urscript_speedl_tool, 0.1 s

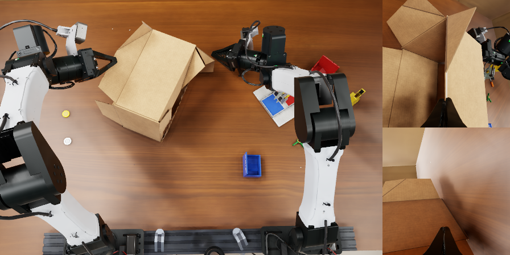R 76 853 498, -86 34 37, 32 94 -12, 0. L -199 726 404, 77 46 44, 60 -77 -24, 3. Camera 908, 0 95 30, 100 0 0

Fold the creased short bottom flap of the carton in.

speedl(in_tool([-0.009, -0.001, 0.014, 0.00, 0.00, 0.00]), a=5) # right
rq_move(255) # right
speedl(in_tool([0.000, 0.000, 0.000, -0.03, 0.01, -0.01]), a=5) # left
rq_move(255) # left
